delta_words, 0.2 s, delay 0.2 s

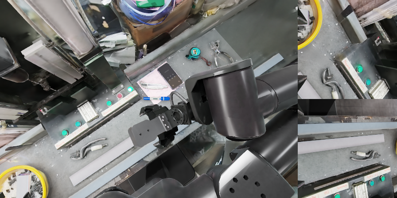R -3 506 -5, -45 87 -22, -43 0 90, 99. L -456 547 -225, 0 84 53, 100 0 0, 83. Camera 759, 0 98 20, 100 0 0

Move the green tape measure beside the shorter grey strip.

R left 7 up 4 away 15 tipnear 3 cw 4 tipleft 1 open 1 L right 0 open 1
